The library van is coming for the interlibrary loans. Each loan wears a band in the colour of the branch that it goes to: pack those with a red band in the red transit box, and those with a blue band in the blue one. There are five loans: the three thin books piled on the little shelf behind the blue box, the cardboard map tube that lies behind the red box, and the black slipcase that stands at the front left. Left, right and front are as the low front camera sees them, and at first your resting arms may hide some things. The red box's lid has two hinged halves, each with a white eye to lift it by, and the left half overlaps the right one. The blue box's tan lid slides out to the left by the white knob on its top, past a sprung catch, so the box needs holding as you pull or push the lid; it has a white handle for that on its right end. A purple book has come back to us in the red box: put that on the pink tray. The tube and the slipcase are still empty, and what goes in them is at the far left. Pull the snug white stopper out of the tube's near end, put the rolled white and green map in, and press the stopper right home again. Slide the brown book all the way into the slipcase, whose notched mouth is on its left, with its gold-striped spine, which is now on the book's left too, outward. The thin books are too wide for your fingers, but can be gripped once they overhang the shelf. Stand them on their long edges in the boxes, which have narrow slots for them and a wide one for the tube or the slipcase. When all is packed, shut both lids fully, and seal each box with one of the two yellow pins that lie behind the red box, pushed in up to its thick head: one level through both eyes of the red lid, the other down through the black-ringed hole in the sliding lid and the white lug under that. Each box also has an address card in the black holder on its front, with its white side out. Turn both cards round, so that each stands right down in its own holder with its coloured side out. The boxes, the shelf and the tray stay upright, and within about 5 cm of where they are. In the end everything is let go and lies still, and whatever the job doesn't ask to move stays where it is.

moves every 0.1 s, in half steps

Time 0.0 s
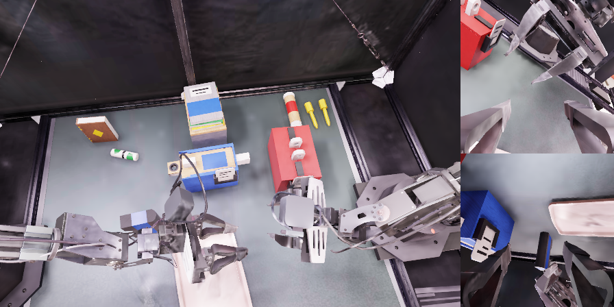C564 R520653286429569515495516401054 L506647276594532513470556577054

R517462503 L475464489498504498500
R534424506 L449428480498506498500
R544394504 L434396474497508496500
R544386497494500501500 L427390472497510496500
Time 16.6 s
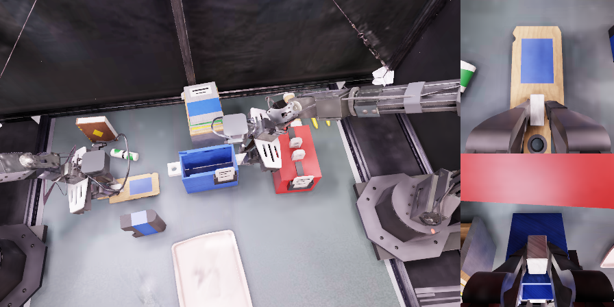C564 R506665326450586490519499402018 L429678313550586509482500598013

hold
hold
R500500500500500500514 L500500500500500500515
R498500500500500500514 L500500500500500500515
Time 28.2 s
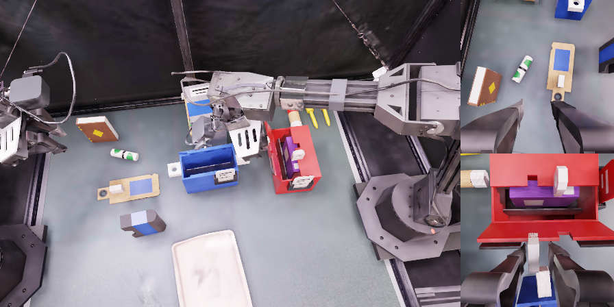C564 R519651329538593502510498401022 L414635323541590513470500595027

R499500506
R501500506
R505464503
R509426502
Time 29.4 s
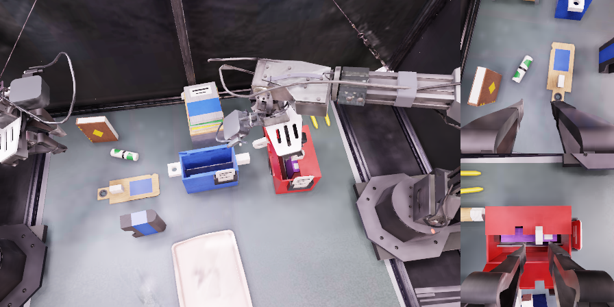C564 R536640325537593503511498401022 L414635323541590513470500595027

R520528496
R518532496
R514528497
R512524498
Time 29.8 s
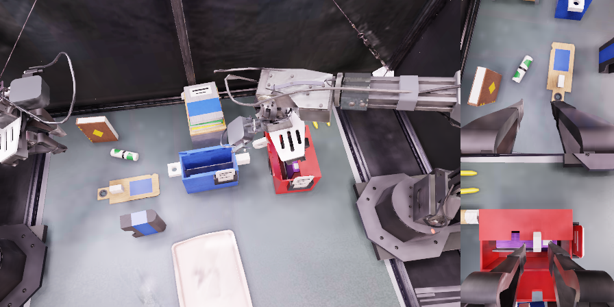C564 R538644324537593503512498401022 L414635323541590513470500595027

R512522498
R512522498
R512522498
R512518498
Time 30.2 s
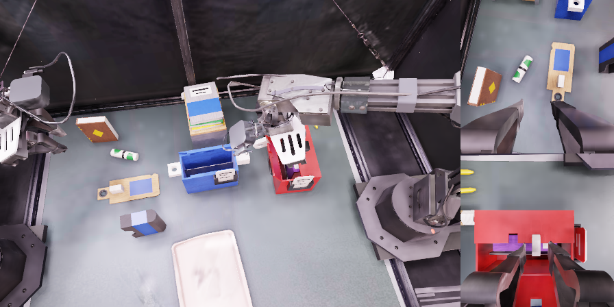C564 R539647324537593503512498401022 L414635323541590513470500595027

R510514500
R508508498
R508506500
R508506500
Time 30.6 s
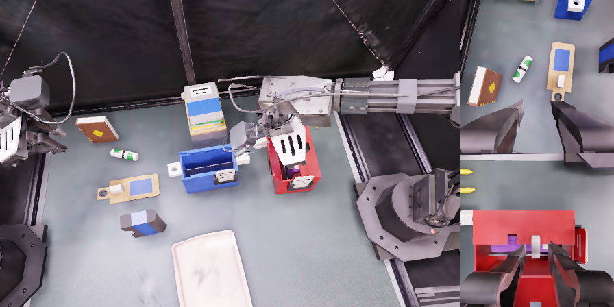C564 R539648324537593503512498401022 L414635323541590513470500595027

R508506498
R504504499
hold
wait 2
R502512500
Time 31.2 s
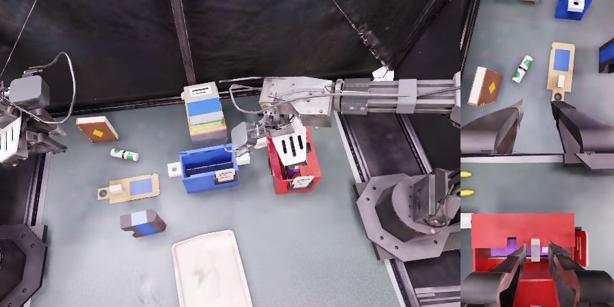C564 R540649324537593502511498401022 L414635323541590513470500595027

R500520500
R500524500
R500518500
R500518502
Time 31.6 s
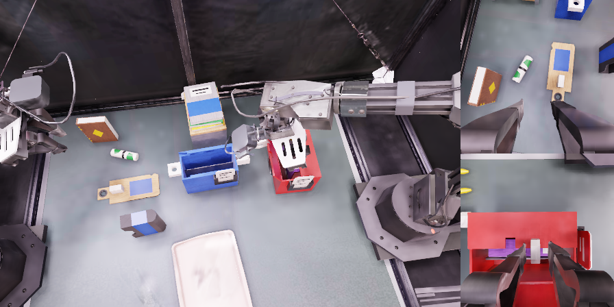C564 R540651324537593503511498401022 L414635323541590513470500595027

R500520500
R502522500
R500522500
R500520500
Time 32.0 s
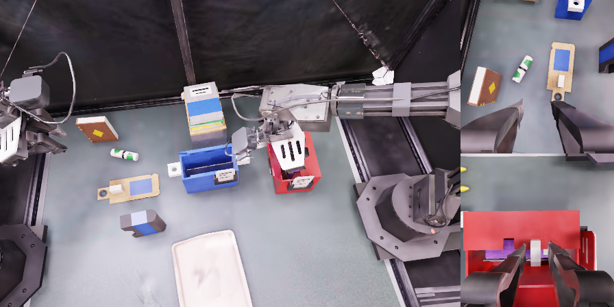C564 R540654324537593503511498401022 L414635323541590513470500595027

R502516500
R502510500
R502506500
R500506500
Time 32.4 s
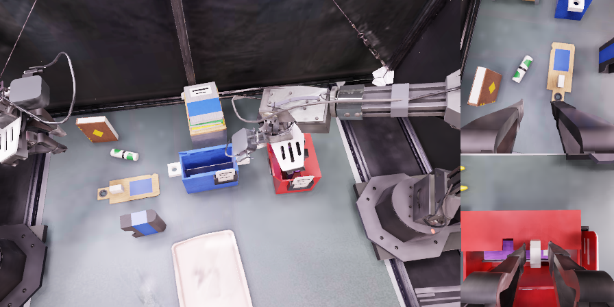C564 R540655324537593503511498401022 L414635323541590513470500595027

R500506500
hold
hold
hold
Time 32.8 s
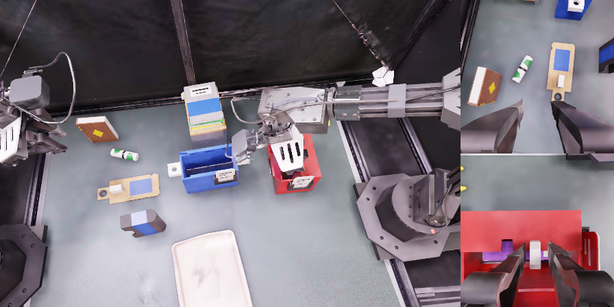C564 R540656324538593502511498401022 L414635323541590513470500595027

hold
R500498500500498502487
R498498500502498502487
R500500500500498500493
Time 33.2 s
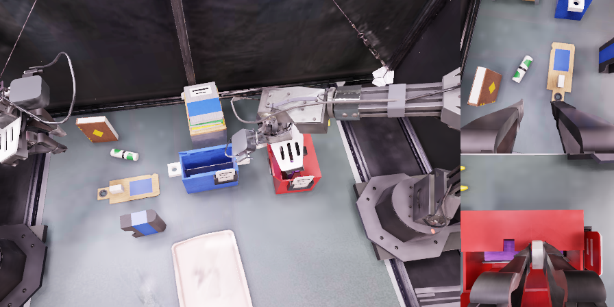C564 R540656325537593503511499401010 L414635323541590513470500595027

hold
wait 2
R502494498499498516500
R504486499497500535500
R508482498495500546500
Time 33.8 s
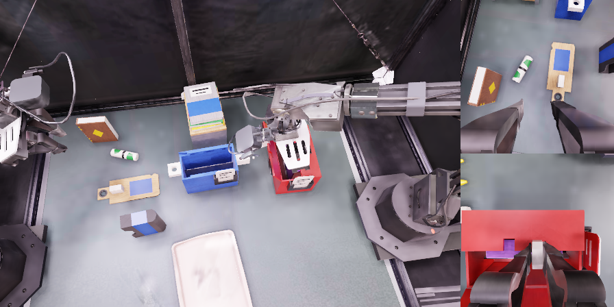C564 R541655325529596503512499401010 L414635323541590513470500595027

R508482498493502548500
R510484500493502548500
R510484500493502548500
R512486500493502548500
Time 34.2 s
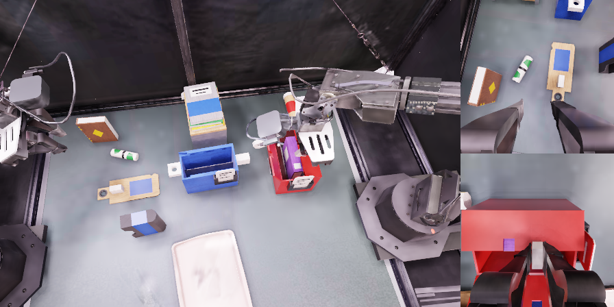C564 R542652325495600499513499401010 L414635323541590513470500595027

R512488500493502546500
R512490500493502546500
R513490502493504546500
R513490502493504548500
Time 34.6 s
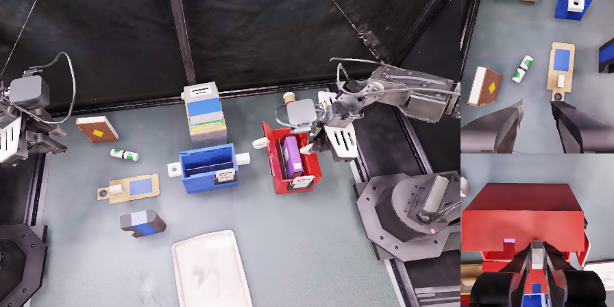C564 R545649325467594495514500401010 L414635323541590513470500595027

R513492502493504548500
R513494502491504549500
R513496504491504547500
R513496504491504547500
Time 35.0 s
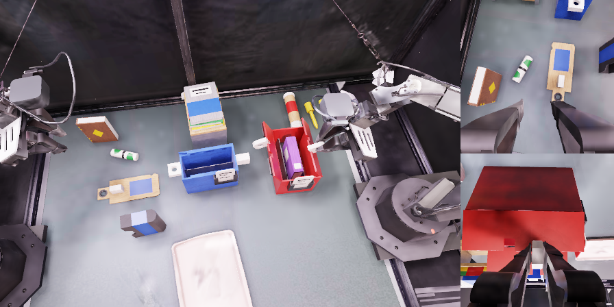C564 R548648326444582493514501401010 L414635323541590513470500595027

R513496504489504549500
R513498504489506549500
R513498504487506549500
R513500506487504549500
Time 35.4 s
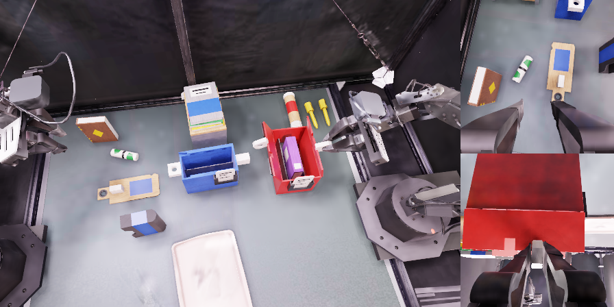C564 R551648326423563491514503401010 L414635323541590513470500595027

R513500506487504549500
R513502506487504545500
R513502506488506543500
R511502506489506535500
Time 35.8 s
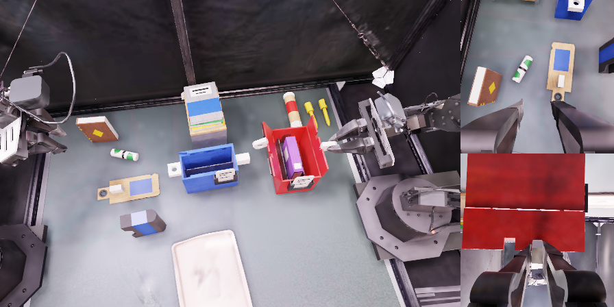C564 R554648326408537489514503401010 L414635323541590513470500595027

R509504506488504533500
R511506506491504535500
R511506506490504533500
R507504505492504520500
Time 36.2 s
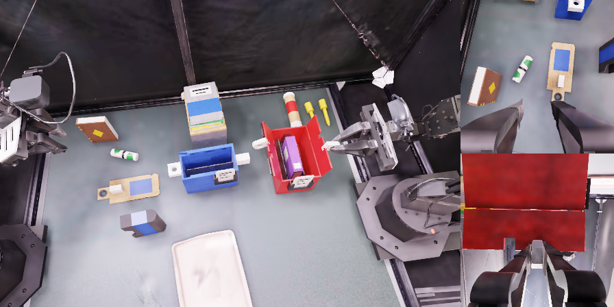C564 R555649327403520488513503401010 L414635323541590513470500595027

R503502504493504507500
R500502502496504503500
hold
hold
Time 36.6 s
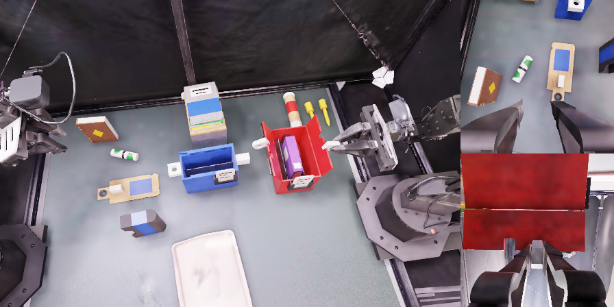C564 R556649327402517488513502401010 L414635323541590513470500595027

R500500502496504503513
R501500504496502501513
R500500500498500500508
hold
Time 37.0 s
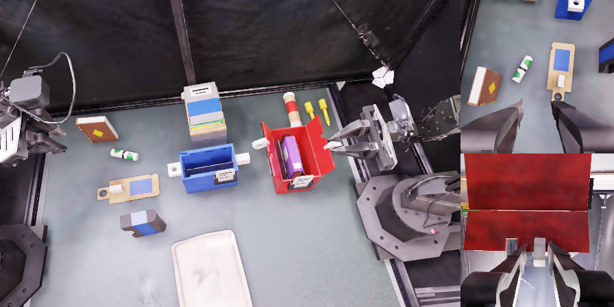C564 R556649328402517489511501401022 L414635323541590513470500595027

hold
hold
R508462498495504497500
R516426501492508491500
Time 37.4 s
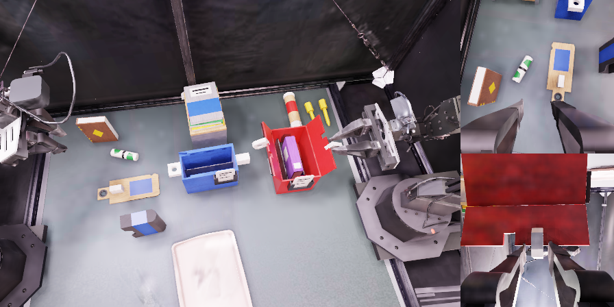C564 R556648328402517489511499401022 L414635323541590513470500595027

R509438502489518484500
R495466505487522476500
R485488507484526473500
R480496504484526473500
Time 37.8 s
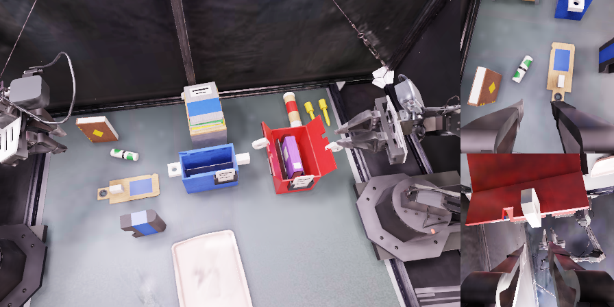C564 R556640328404529500496487401022 L414635323541590513470500595027

R480500502482526473500
R480500504482528473500
R480500504482528473520
R481496506484526473520
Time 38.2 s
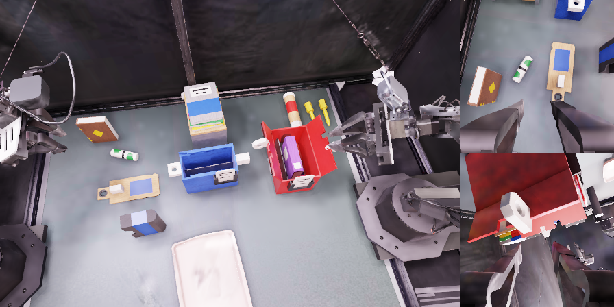C564 R553641327414549512472473408036 L414635323541590513470500595027

R482492510486526472511
R480488512488526472500
R480486512490526471500
R478484513491524473500
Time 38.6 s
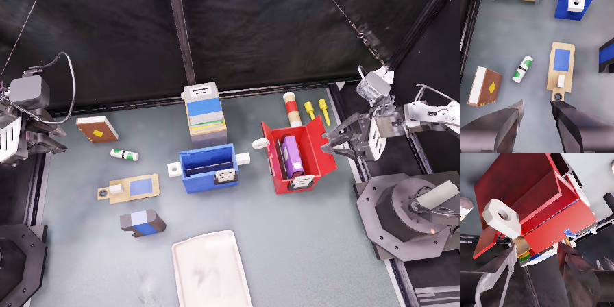C564 R550642326427566517451467420042 L414635323541590513470500595027

R476482515491524473500
R477484517491524473500
R476484515490522471500
R474484515490522471500
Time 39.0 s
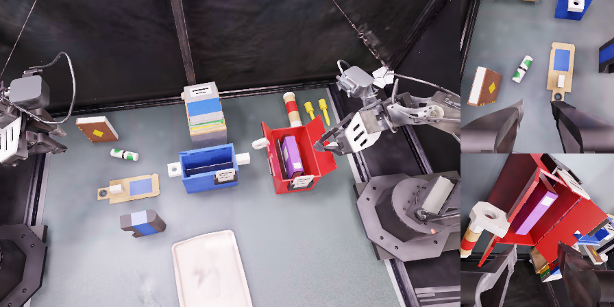C564 R548642327444581519431468435042 L414635323541590513470500595027

R474484513489522474500
R474484511489524474500
R474484511487524474500
R471484510487524474500
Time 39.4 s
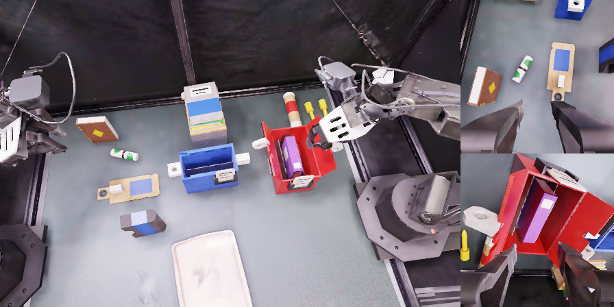C564 R545643327461591516418474450042 L414635323541590513470500595027

R471484508485524474500
R469482506485524474500
R471482506485524476500
R471484506483524477500
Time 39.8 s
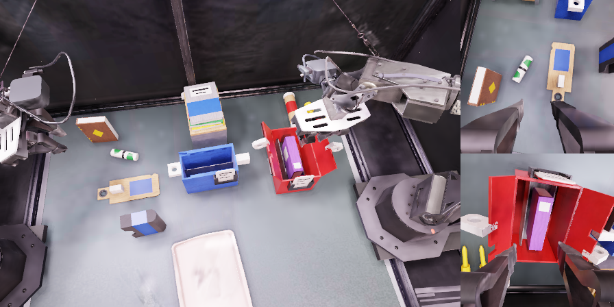C564 R542643327484598508405487470042 L414635323541590513470500595027

R471496506483524477500
R470508504483526477500
R474522505491518485500
R481528506497508496500
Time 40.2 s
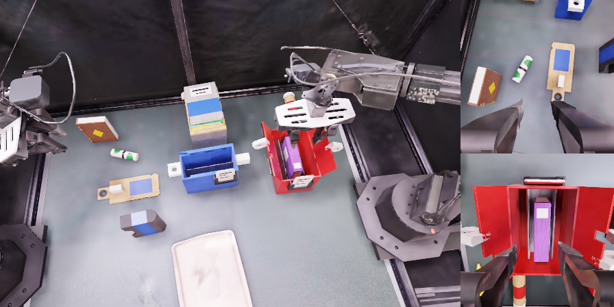C564 R540647327499600498401499485042 L414635323541590513470500595027

R481526506
R487526505503500504500
R491520504
R491516504502500502500
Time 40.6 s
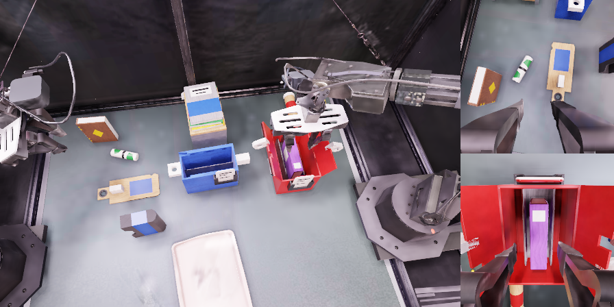C564 R539652327500600498401499485042 L414635323541590513470500595027

R491512504
R491510504
R491510504
R491510504502502502500
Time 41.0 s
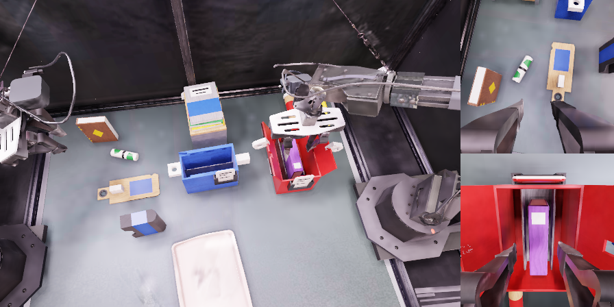C564 R539655327500600498401500486042 L414635323541590513470500595027

R493506504
R493498504
R491496504
R493494504
R493494504
R493494504
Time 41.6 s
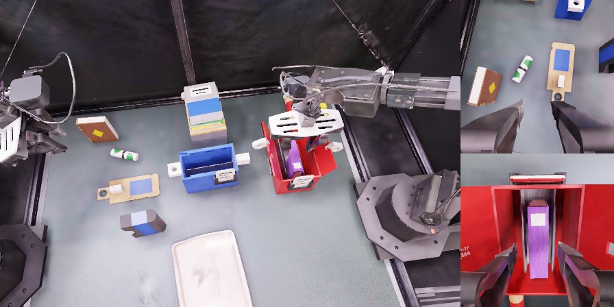C564 R539656327501600497401501487042 L414635323541590513470500595027

R493494504
R494494501
R494494501
R494494501
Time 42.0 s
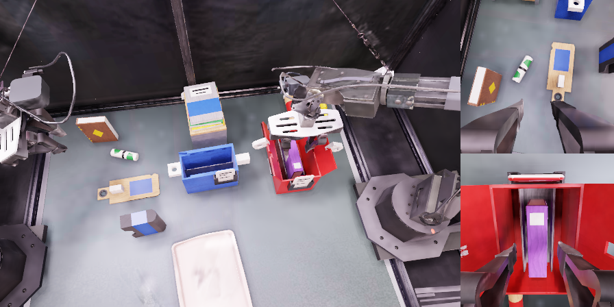C564 R538656327501600498401500487042 L414635323541590513470500595027

R496494503
R496496501
R496496501
hold
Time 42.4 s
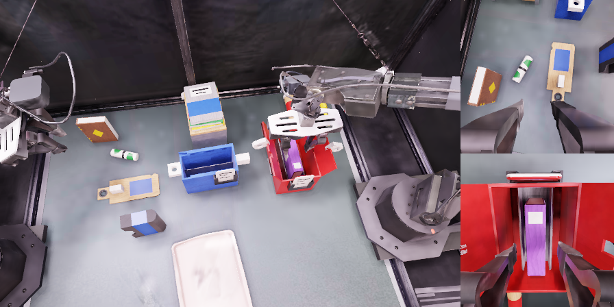C564 R538656328500600499401500486042 L414635323541590513470500595027

hold
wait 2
R502516500
R502530500
R504538499
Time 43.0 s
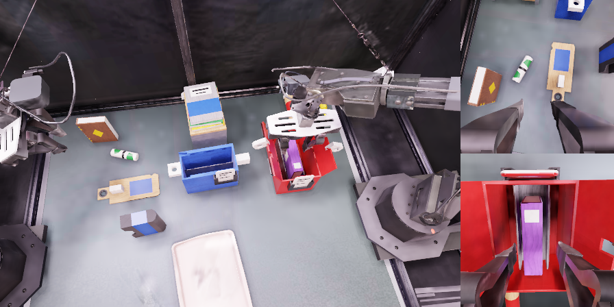C564 R537657328498600499401498486042 L414635323541590513470500595027

R508532498
R508528498
R510528498
R510530498
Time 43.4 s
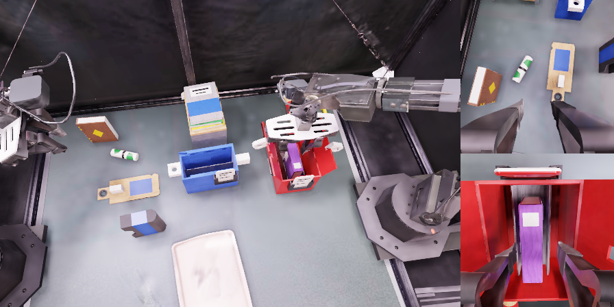C564 R537660328498600500401498486042 L414635323541590513470500595027

R510530500
R510530500
R512530500499498496500
R512524500
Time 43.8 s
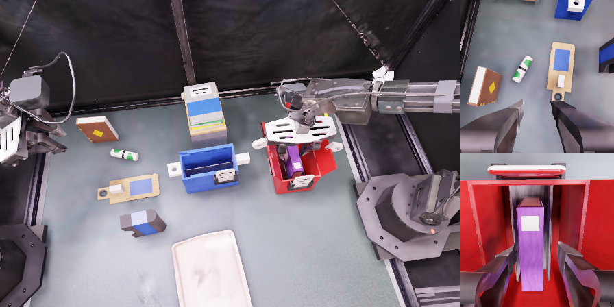C564 R537664328498600500401498486042 L414635323541590513470500595027

R510516500
R510514498
R512512498
R512512498
R510510498
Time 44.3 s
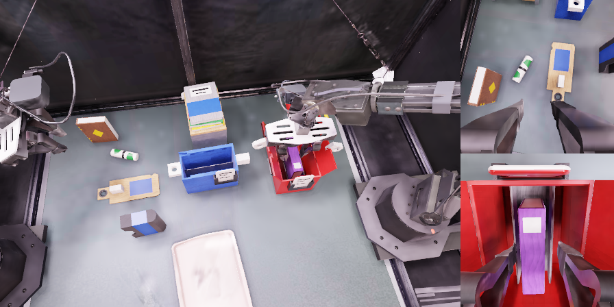C564 R537665328498600500401498486042 L414635323541590513470500595027

R508510500
R506506501
R504504501
hold
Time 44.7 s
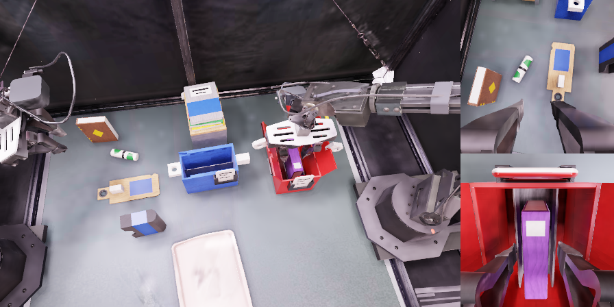C564 R538665328499600499401499485042 L414635323541590513470500595027

hold
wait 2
R500500500500500500472
R500500500500500500472
R500500500500500500484
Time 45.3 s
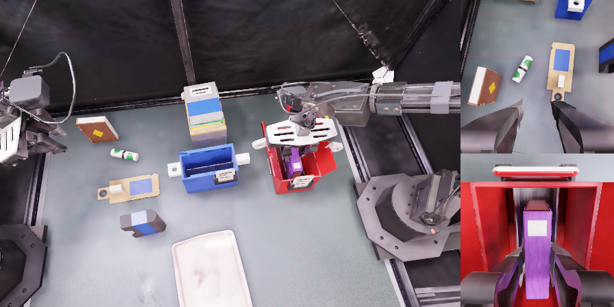C564 R538666328499600499401499485024 L414635323541590513470500595027

R500500500500500500491
R500500500500500500491
R500500500500500500491
R500472500
R500442500
R496402501
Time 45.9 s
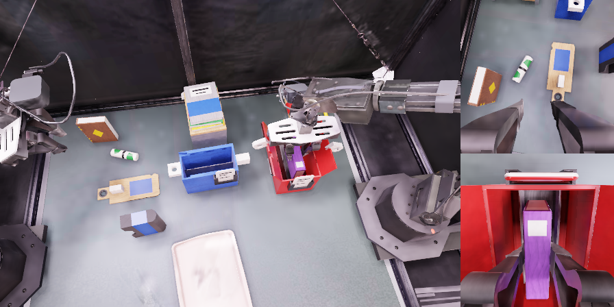C564 R539663328501600498401501485024 L414635323541590513470500595027

R493378504
R493366504
R494364501
R475386474501488504490
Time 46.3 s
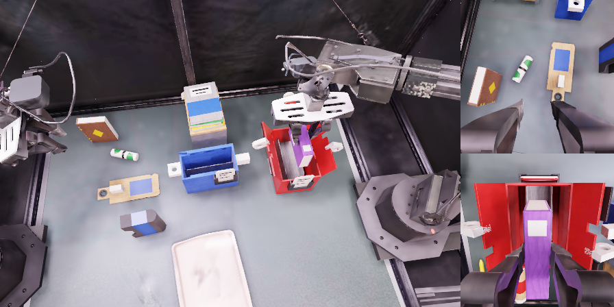C564 R539643328501600498401501486024 L414635323541590513470500595027

R457410449501476504490
R443448430503468505490
R442476426501468504490
R446494431500470502490
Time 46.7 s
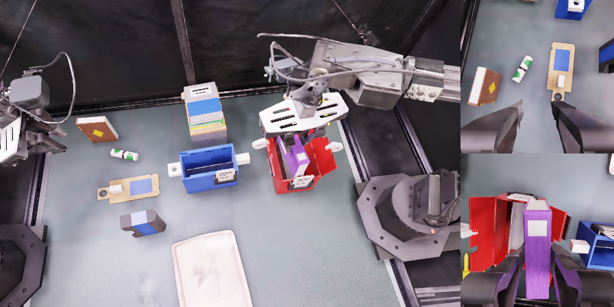C564 R532633318501600499405500470024 L414635323541590513470500595027

R444496434500472502490
R444498432501470504490
R444498432501470504490
R444496432501470504490
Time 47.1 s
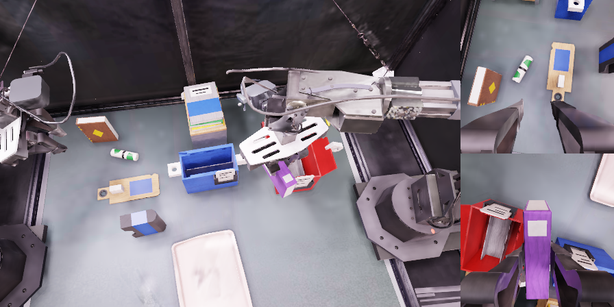C564 R522634305501600498412501452024 L414635323541590513470500595027

R443496430501470504490
R445496429501470504490
R445496429501470504490
R445496429501468504490
